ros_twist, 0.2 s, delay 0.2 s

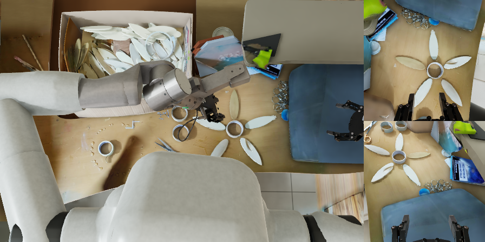R 284 -408 152, 36 61 -71, 93 -33 18, 69. L 312 -88 151, 8 -50 -86, -95 -30 9, 43. Camera 52 6 1021, 25 0 -97, 1 -100 0

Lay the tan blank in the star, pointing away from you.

right_twist: {linear: {x: 0.000, y: 0.000, z: 0.000}, angular: {x: 0.00, y: 0.00, z: 0.00}}
right_gripper: {position: 0.070}
left_twist: {linear: {x: 0.003, y: 0.003, z: 0.004}, angular: {x: 0.00, y: 0.00, z: 0.00}}
left_gripper: {position: 0.044}
